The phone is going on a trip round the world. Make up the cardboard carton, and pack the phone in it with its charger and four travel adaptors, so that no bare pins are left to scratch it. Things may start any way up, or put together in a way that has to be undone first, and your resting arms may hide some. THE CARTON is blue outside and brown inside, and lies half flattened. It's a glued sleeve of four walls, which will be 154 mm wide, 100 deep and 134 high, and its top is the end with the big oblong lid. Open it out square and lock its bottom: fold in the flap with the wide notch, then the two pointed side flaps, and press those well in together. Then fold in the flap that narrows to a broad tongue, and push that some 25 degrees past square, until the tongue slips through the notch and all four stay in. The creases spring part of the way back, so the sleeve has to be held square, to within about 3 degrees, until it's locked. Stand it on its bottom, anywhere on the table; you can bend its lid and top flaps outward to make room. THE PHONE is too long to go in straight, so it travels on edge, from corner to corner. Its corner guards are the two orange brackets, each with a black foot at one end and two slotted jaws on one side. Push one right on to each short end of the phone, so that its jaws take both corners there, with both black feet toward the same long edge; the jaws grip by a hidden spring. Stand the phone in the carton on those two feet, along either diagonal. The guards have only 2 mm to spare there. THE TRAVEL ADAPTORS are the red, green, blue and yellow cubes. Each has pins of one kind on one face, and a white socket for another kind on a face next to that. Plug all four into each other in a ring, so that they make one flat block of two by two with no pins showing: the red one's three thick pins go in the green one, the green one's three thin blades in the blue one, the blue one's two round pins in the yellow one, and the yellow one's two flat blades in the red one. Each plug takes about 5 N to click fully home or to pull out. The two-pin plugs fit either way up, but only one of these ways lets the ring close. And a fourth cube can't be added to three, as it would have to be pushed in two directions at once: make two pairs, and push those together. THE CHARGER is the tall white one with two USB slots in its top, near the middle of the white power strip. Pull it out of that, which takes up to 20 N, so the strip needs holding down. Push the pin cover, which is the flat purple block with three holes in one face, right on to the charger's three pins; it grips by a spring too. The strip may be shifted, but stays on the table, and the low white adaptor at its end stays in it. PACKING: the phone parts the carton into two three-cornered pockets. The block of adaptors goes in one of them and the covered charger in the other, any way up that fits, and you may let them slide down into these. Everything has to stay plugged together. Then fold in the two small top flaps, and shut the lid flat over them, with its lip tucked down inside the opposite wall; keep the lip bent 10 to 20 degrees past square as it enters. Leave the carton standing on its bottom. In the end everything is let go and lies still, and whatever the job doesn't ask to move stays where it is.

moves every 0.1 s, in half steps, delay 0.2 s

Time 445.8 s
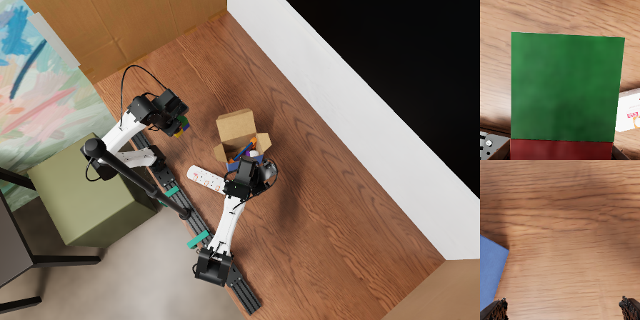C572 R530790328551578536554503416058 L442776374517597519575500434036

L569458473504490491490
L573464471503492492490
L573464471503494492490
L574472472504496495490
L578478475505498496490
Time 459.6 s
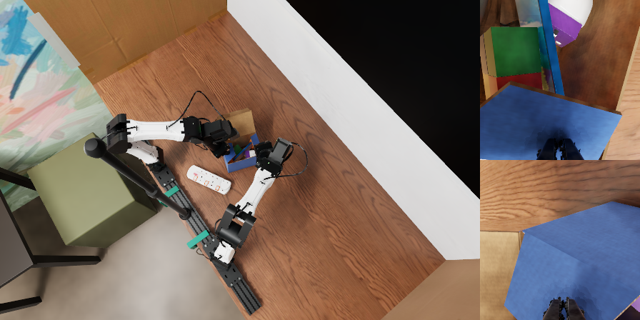C572 R525796363477571567526570434000 L495798355548587493551465422000

R494458491499496504500 L495446504
R503438492500494503500 L486428502
R513422499507494500500 L486414502501500491500
R511436505511494498500 L496430502503500490500
R501458506511492498500 L506454502503500490500
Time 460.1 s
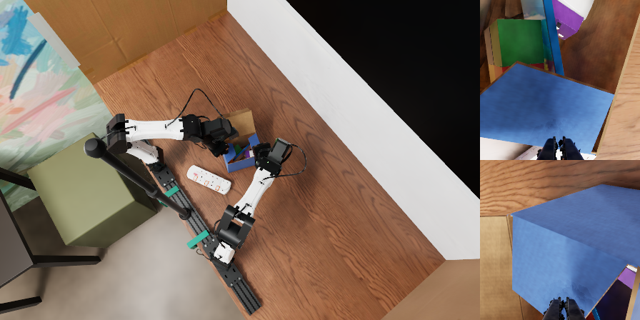C572 R524794360475574563523567430000 L492794355545589492552467422000

R492474504507492500500 L506474502502500494500
R489476505507492500500 L505480504
R491474506507492500500 L506480502
R491474506509494501500 L506480502
R492478504506494502500 L506482502
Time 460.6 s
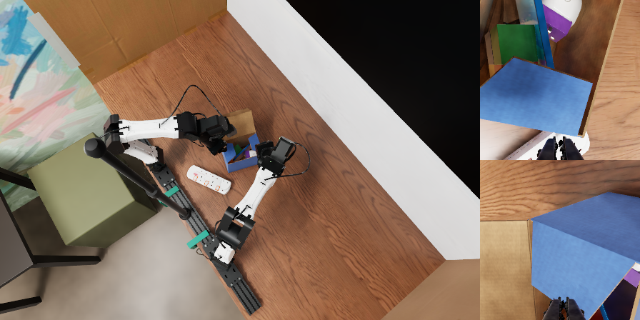C572 R526790361476573564524568431000 L492789355548588493551466421000

R493486503 L503488502
R496490502 L502494501
R498496499
hold
hold
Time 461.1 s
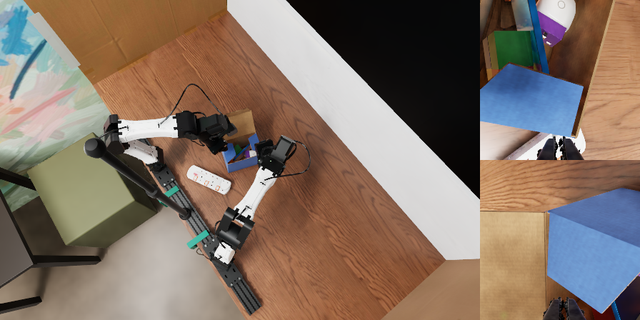C572 R525788361473571565526570434000 L492787355549587493550465421000

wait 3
R492500484492504494500 L499472514497502498514
R483498468485508487500 L500446530494504495506
R479496458478512479500 L507428537491508491500
R474506451474514478500 L511436540489514492509
R475524450468516479500 L513450544486518495513
